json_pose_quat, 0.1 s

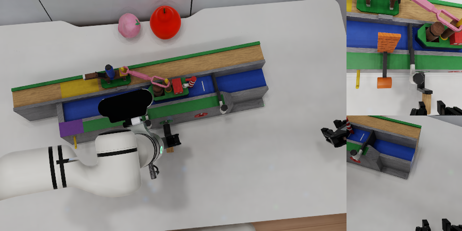R 291 -315 171, 32 14 -94, 41 -91 0, 28. L 313 49 115, 21 -20 -96, 11 -97 23, 25. Camera 165 48 932, 25 -3 -97, -12 -99 0
{"right": {"position": [0.291, -0.315, 0.171], "rotation": [0.037, -0.962, -0.209, -0.175], "gripper": 0.028}, "left": {"position": [0.313, 0.049, 0.115], "rotation": [0.110, 0.987, 0.064, 0.097], "gripper": 0.025}}

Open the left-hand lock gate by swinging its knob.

{"right": {"position": [0.291, -0.316, 0.171], "rotation": [0.037, -0.961, -0.210, -0.175]}, "left": {"position": [0.325, 0.059, 0.146], "rotation": [0.072, 0.989, 0.092, 0.092], "gripper": 0.024}}
